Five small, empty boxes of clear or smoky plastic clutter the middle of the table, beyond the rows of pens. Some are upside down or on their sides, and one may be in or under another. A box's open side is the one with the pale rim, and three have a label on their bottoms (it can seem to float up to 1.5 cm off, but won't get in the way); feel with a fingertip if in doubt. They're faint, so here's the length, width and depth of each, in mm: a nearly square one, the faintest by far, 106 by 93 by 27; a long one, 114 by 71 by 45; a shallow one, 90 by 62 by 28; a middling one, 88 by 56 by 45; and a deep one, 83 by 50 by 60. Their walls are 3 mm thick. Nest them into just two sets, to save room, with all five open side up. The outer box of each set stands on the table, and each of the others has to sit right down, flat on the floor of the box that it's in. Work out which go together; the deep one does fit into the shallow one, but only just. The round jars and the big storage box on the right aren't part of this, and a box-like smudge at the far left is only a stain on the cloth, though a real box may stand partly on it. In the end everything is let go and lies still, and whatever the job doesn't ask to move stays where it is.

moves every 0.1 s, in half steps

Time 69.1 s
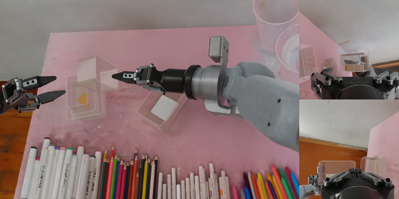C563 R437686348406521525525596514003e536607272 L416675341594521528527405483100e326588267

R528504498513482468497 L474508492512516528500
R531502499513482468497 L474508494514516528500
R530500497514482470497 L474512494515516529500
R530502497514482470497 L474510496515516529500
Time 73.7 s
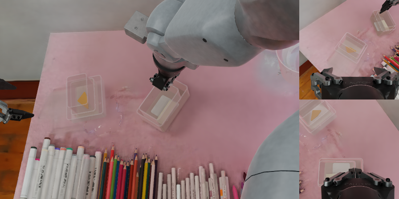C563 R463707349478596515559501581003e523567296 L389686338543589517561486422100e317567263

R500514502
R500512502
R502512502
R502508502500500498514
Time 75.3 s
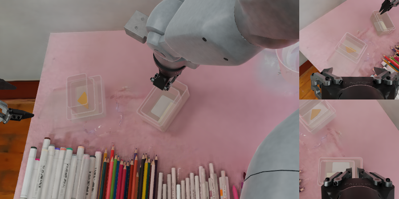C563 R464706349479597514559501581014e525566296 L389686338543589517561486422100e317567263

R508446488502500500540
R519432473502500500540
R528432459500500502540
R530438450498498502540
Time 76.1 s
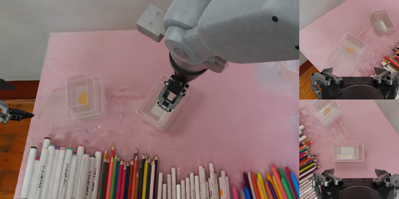C563 R475686336479597515559500581099e542548289 L389686338543589517561486422100e317567263

R497496497e489486505
R500496500
hold
hold
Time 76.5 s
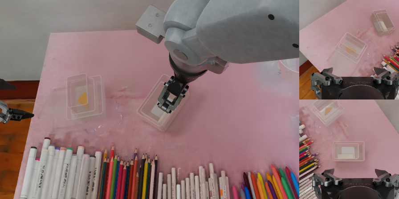C563 R475686336479597515559500581099e541546290 L389686338543589517561486422100e317567263

hold
hold
hold
hold
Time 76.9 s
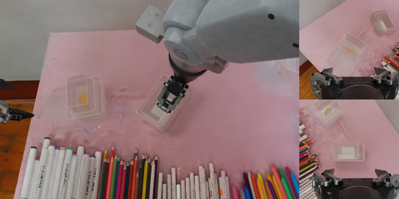C563 R475686336479597515559500581099e541546290 L389686338543589517561486422100e317567263

hold
hold
hold
hold
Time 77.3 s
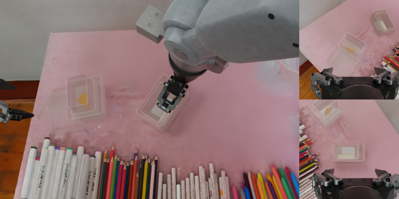C563 R475686336479597515559500581099e541546290 L389686338543589517561486422100e317567263

hold
hold
hold
hold
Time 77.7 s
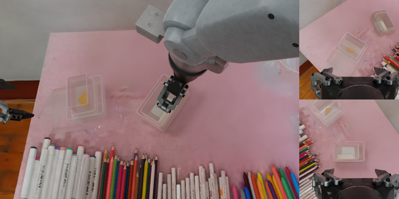C563 R475686336479597515559500581099e541546290 L389686338543589517561486422100e317567263

done
